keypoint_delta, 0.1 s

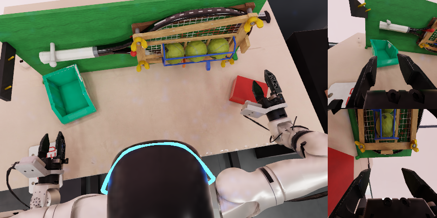R 293 551 276, -25 -2 97, 2 -100 -2, 69. L -315 568 104, -10 2 100, 98 -19 10, 41. Camera 692, 0 95 31, 100 0 0

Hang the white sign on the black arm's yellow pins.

R500500500500505500500496500 L494500483477478500493497497
